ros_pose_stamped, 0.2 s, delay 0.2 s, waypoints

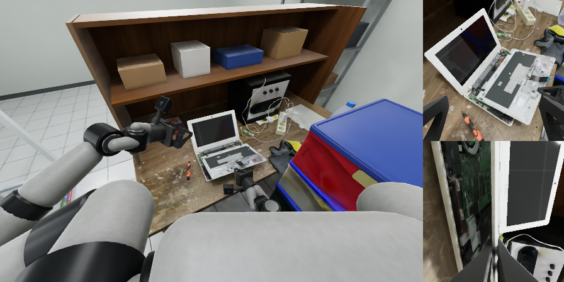R 465 -59 81, 88 36 -30, 28 11 95, 4. L 470 170 337, 66 -57 -50, -61 -79 9, 88. Base. Camera 62 60 699, 70 0 -72, 0 -100 0
right_pose: {position: {x: 0.4651, y: -0.0593, z: 0.0811}, orientation: {x: 0.452, y: 0.669, z: 0.491, w: 0.328}}
right_gripper: {position: 0.0044}
left_pose: {position: {x: 0.4704, y: 0.1700, z: 0.3366}, orientation: {x: 0.826, y: -0.257, z: 0.461, w: 0.200}}
left_gripper: {position: 0.0883}
base: {forward: 0.0000, left: 0.0000, turn_left: 0.000}

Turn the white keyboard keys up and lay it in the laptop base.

right_pose: {position: {x: 0.4655, y: -0.0594, z: 0.0806}, orientation: {x: 0.451, y: 0.671, z: 0.490, w: 0.327}}
right_gripper: {position: 0.0000}
left_pose: {position: {x: 0.4664, y: 0.1700, z: 0.3346}, orientation: {x: 0.827, y: -0.259, z: 0.457, w: 0.201}}
left_gripper: {position: 0.0896}
base: {forward: -0.0001, left: -0.0003, turn_left: 0.001}
